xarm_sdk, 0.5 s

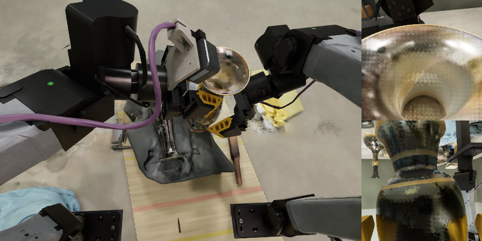R 243 -76 509, -13 86 -49, -99 -14 2, 93. L 235 -69 608, 9 -95 -29, -99 -7 -9, 43. Camera 55 1 887, 39 -4 -92, -4 -100 2
right.set_servo_cartesian([243.2, -75.7, 508.5, 177.2, 60.5, -84.6])
right.set_gripper_position(850)
left.set_servo_cartesian([234.7, -69.0, 608.3, -162.8, -72.4, -102.4])
left.set_gripper_position(392)

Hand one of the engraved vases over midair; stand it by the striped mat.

right.set_servo_cartesian([241.7, -72.9, 508.4, 178.0, 59.6, -84.4])
left.set_servo_cartesian([234.5, -64.8, 578.6, -174.4, -76.9, -90.2])
left.set_gripper_position(256)
